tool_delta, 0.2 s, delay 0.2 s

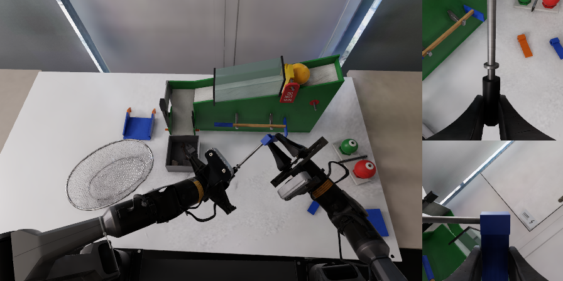R 144 541 273, -63 -11 77, 55 -76 35, 23. L 29 626 218, 59 65 48, 57 9 -82, 14. Camera 875, -2 89 46, 100 2 0

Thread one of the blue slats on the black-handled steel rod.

R504514501496501500489 L497499499500499500486
